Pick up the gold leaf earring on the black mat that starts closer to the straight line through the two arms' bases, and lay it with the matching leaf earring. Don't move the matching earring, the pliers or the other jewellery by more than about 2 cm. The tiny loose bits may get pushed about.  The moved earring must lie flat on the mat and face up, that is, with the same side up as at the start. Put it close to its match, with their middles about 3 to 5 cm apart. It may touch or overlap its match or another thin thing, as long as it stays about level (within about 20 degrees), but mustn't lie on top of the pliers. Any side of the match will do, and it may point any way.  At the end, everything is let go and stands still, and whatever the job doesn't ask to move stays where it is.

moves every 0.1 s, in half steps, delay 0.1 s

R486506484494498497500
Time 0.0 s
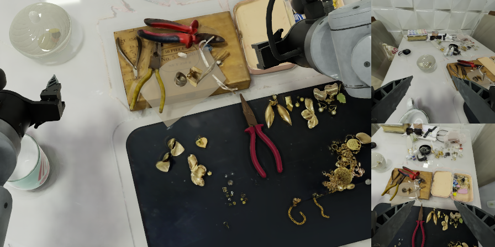C569 R538668348484584551594498533082e611620270 L440667331498560580600498504083e422649206

R474510468489498492500
R451516446485494490492
R437520434482492487492e463504547
R427528422476490486489e451502559
R428528427478488483493
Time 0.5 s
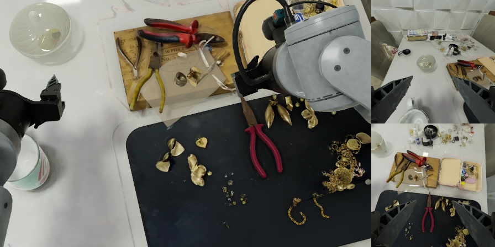C569 R528675333493593535593494537072e604621278 L440667331498560580600498504083e422649206

R426536426476490482490
R425544422474490484493e431448585
R438546438479488481490
R440554440479490481492
R447562446482492485493
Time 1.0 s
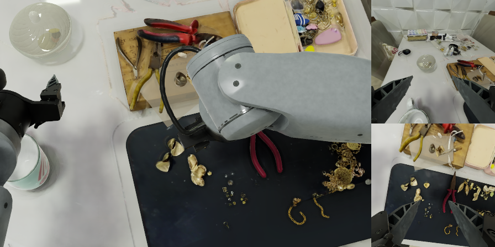C569 R512688313507599511588489546056e587617294 L440667331498560580600498504083e422649206

R456562459487492490500
R472556472493496495500e453496517
R485550480e469484516
R498528502
R500516502
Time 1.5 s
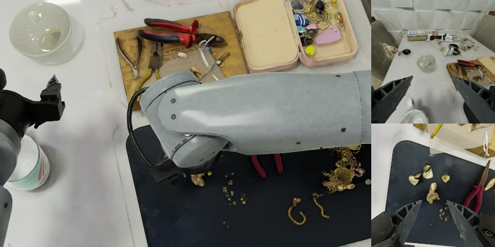C569 R505701306511599506586488549053e575617299 L440667331498560580600498504083e422649206

R500508502e493484509
R500504498e493484509
R501498504
hold
hold
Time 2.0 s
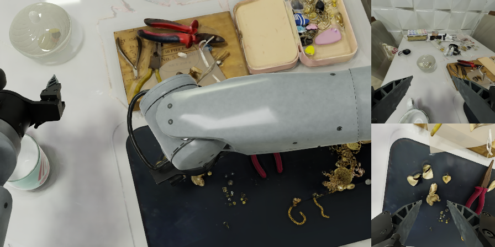C569 R505702306511599506586487549053e574615300 L440667331498560580600498504083e422649206

hold
R498504500
R500508500
R500512500e490478511
R502512498500498500500e488472514
R503506507
R499508504
R500510502500498500500
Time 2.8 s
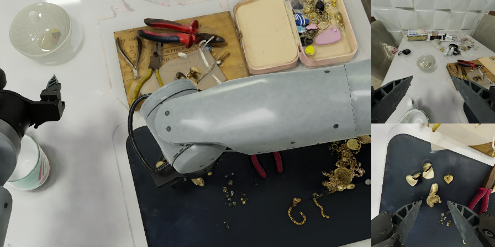C569 R505704306511599507586487550053e572612302 L440667331498560580600498504083e422649206

R500510500e489484508
R500510498e486480510
R501504506
R499506504
R500506502
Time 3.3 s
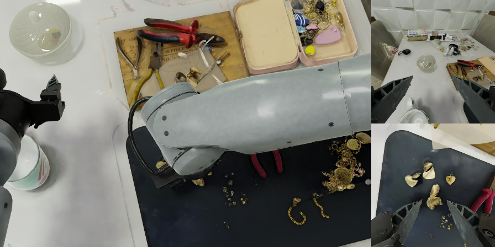C569 R505706306510599507585488551053e571610303 L440667331498560580600498504083e422649206

R500506500
R502508498
R502508498e491490505
R500508498e489488506
R500500500
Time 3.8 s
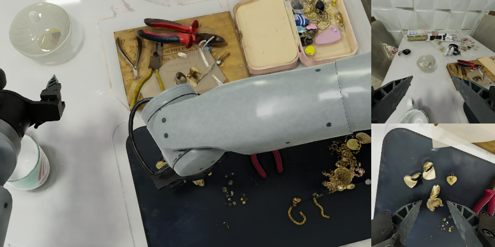C569 R505707306510599507585488551052e570609303 L440667331498560580600498504083e422649206

hold
hold
hold
R500500500500500500465
R500500500500500500465
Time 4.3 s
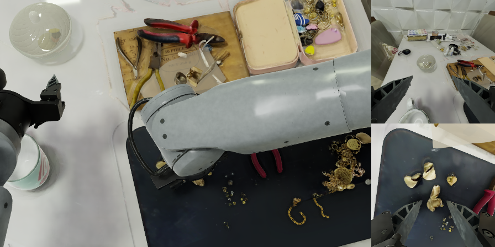C569 R505708306511599507585488551038e569609303 L440667331498560580600498504083e422649206

R500500500500500500479
R500502498500500500493
R500502498500500500493
R500502498498500500493
R500494498
R500484498
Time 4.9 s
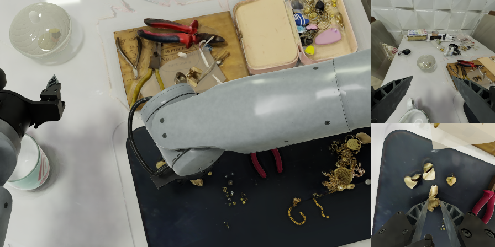C569 R505707306511599506585488551024e569608303 L440667331498560580600498504083e422649206

R500464502
R497450506
R497466508
R499486506
R500496502
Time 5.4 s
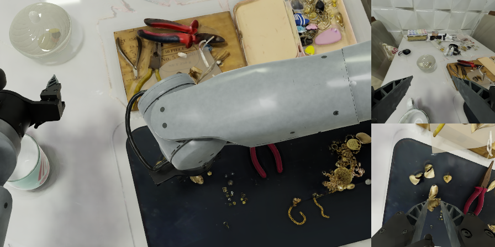C569 R505700306511599506585488551024e571605304 L440667331498560580600498504083e422649206

R499496504
R499498504
R499498504
hold
R521496509
R542494516502498500490
R569494525502496500490
R587494527500496500504
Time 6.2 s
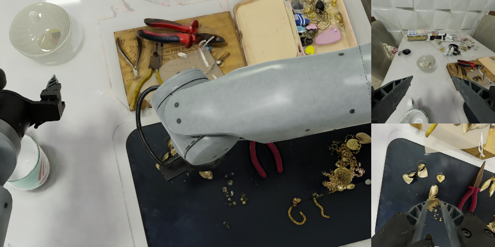C569 R512699309510599507584488553024e578603302 L440667331498560580600498504083e422649206

R597494531500498500500
R596496533500498500490
R597500531
R597502531500500500504
R597506529498498500500
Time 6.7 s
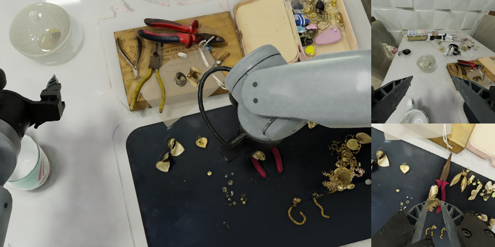C569 R536699317509599508581488557024e596598294 L440667331498560580600498504083e422649206

R599508529498498498490
R589516529
R575522523500502500504
R551530512
R534534503498502500490
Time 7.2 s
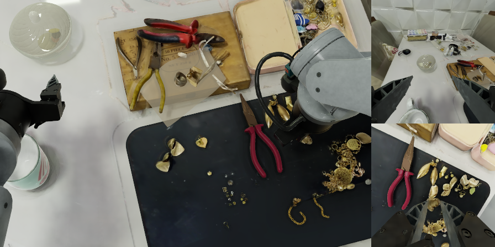C569 R555702324509599508580487558024e606597287 L440667331498560580600498504083e422649206

R514528498e493494509
R507520495498502500504e488490512
R500508502
R500506502500500500490
R500506500
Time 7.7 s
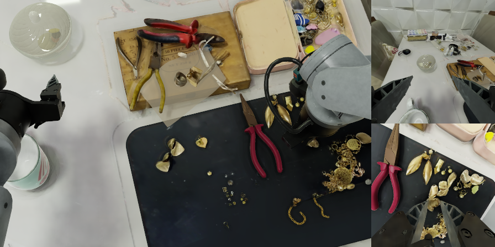C569 R556707324509599508581488558024e606597287 L440667331498560580600498504083e422649206

R500504498500500500504
R500504498
R500504498500498500490
R501502496
R499502496500500500504
